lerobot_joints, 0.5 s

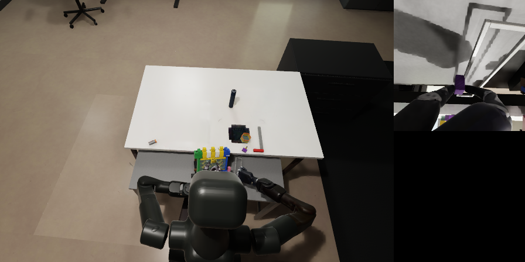R joints -33 -53 65 -1 -101 -4 -11, 429 -220 -31, 66 -1 -75, -1 100 -3, 13, tips -10 91 171, -11 126 184, -17 88 124, -37 96 123, -56 103 119. L joints -48 28 -84 -20 136 0 -34, 415 -25 116, 100 -4 -4, -4 -100 -7, 35, tips -10 92 166, -12 152 169, 6 108 114, 22 106 114, 43 109 112. Camera -90 49 1281, 53 3 -85, 6 -100 1
{"right_j1.pos": -32.6, "right_j2.pos": -52.8, "right_j3.pos": 64.8, "right_j4.pos": -0.8, "right_j5.pos": -101.0, "right_j6.pos": -4.1, "right_j7.pos": -11.2, "right_grip.pos": 13, "right_thumb_x.pos": -10.0, "right_thumb_y.pos": 90.5, "right_thumb_z.pos": 171.0, "right_index_x.pos": -10.5, "right_index_y.pos": 126.0, "right_index_z.pos": 184.4, "right_middle_x.pos": -16.8, "right_middle_y.pos": 88.4, "right_middle_z.pos": 124.3, "right_ring_x.pos": -36.7, "right_ring_y.pos": 96.4, "right_ring_z.pos": 123.3, "right_little_x.pos": -56.1, "right_little_y.pos": 102.9, "right_little_z.pos": 119.4, "left_j1.pos": -48.3, "left_j2.pos": 27.7, "left_j3.pos": -83.8, "left_j4.pos": -20.0, "left_j5.pos": 135.5, "left_j6.pos": 0.1, "left_j7.pos": -33.6, "left_grip.pos": 35, "left_thumb_x.pos": -10.4, "left_thumb_y.pos": 92.1, "left_thumb_z.pos": 165.8, "left_index_x.pos": -12.0, "left_index_y.pos": 152.2, "left_index_z.pos": 169.1, "left_middle_x.pos": 6.1, "left_middle_y.pos": 108.5, "left_middle_z.pos": 113.8, "left_ring_x.pos": 22.4, "left_ring_y.pos": 106.3, "left_ring_z.pos": 113.7, "left_little_x.pos": 42.8, "left_little_y.pos": 108.7, "left_little_z.pos": 112.5}

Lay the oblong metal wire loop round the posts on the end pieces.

{"right_j1.pos": -22.6, "right_j2.pos": -52.2, "right_j3.pos": 60.7, "right_j4.pos": -18.9, "right_j5.pos": -99.3, "right_j6.pos": 3.7, "right_j7.pos": 21.2, "right_grip.pos": 0, "right_thumb_x.pos": -10.0, "right_thumb_y.pos": 90.6, "right_thumb_z.pos": 170.9, "right_index_x.pos": -10.5, "right_index_y.pos": 125.7, "right_index_z.pos": 184.3, "right_middle_x.pos": -16.8, "right_middle_y.pos": 88.4, "right_middle_z.pos": 124.3, "right_ring_x.pos": -36.7, "right_ring_y.pos": 96.4, "right_ring_z.pos": 123.3, "right_little_x.pos": -56.1, "right_little_y.pos": 102.9, "right_little_z.pos": 119.4, "left_j1.pos": -43.0, "left_j2.pos": 36.9, "left_j3.pos": -76.1, "left_j4.pos": -33.9, "left_j5.pos": 126.5, "left_j6.pos": 10.9, "left_j7.pos": -35.1, "left_grip.pos": 50, "left_thumb_x.pos": -10.5, "left_thumb_y.pos": 88.9, "left_thumb_z.pos": 166.3, "left_index_x.pos": -12.2, "left_index_y.pos": 155.3, "left_index_z.pos": 169.3, "left_middle_x.pos": 6.1, "left_middle_y.pos": 108.5, "left_middle_z.pos": 113.8, "left_ring_x.pos": 22.4, "left_ring_y.pos": 106.3, "left_ring_z.pos": 113.7, "left_little_x.pos": 42.8, "left_little_y.pos": 108.7, "left_little_z.pos": 112.5}
